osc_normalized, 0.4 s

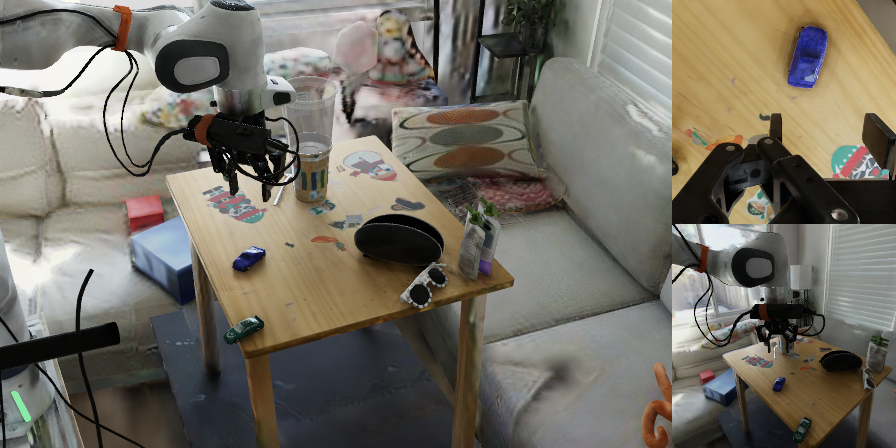R 467 -55 139, 3 1 -100, -68 73 -1, 60. Camera 71 -1202 875, 37 75 -56, 90 -44 0

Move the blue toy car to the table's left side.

[-0.023, -0.016, -0.278, -0.011, 0.030, -0.194, -0.36]
